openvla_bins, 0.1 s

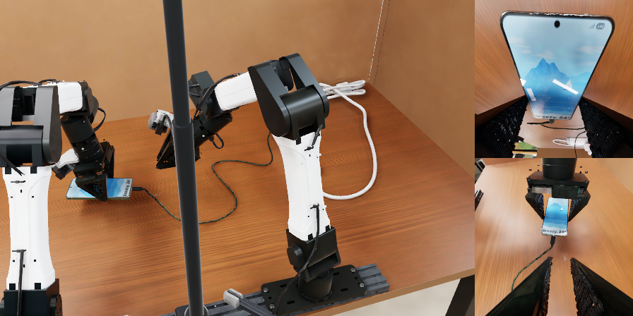R -174 6 1147, -75 57 32, -8 -57 82, 25. L -308 65 1163, 22 80 56, -3 -57 82, 72. Camera 820, 0 -80 -61

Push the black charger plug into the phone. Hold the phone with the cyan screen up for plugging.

133 125 129 129 130 129 72 128 129 130 129 132 131 159
